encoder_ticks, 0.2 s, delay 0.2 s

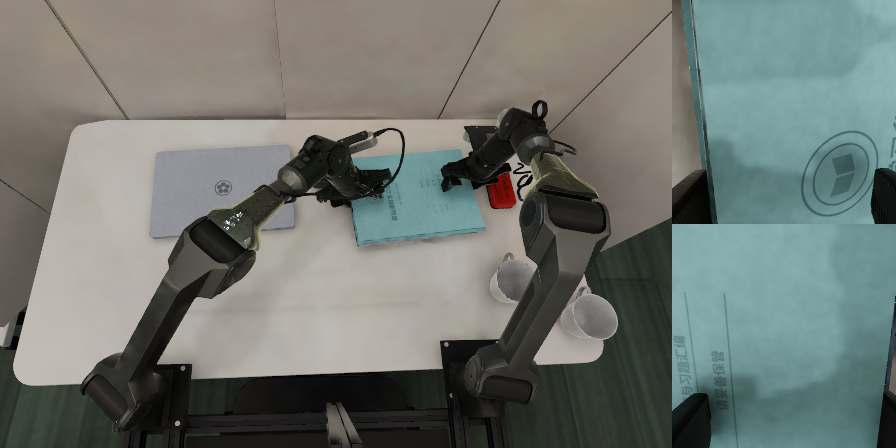R joints -10 127 -94 9 62 -22, 428 -346 47, -1 19 -98, 13 -97 -19, 67. L joints -41 146 -127 -19 57 -40, 394 -118 56, 7 -41 -91, 11 -90 41, 68. Camera -8 1 864, 38 -6 -92, -4 -100 5
1936,3488,974,2152,2757,1794,67,1577,3714,603,1834,2700,1589,68

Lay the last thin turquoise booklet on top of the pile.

1908,3450,941,2138,2820,1792,66,1601,3667,624,1826,2742,1606,67
